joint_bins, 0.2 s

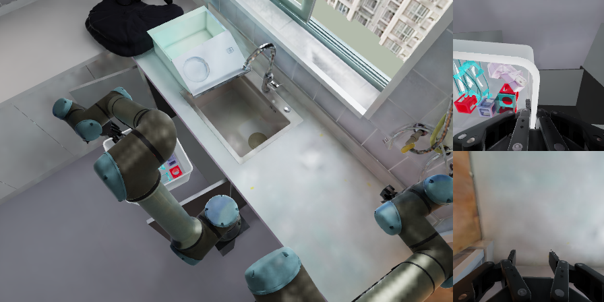R joints 82 -99 115 -116 -89 -8, 470 -141 944, 17 0 -99, 0 100 0, 61. L joints 190 -63 93 -107 -112 107, -128 762 788, 40 -16 -90, 10 99 -13, 5. Camera -132 8 1928, 26 34 -91, 80 -60 0

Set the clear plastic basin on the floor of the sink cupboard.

128 128 128 128 128 128 174 128 133 128 123 128 128 0
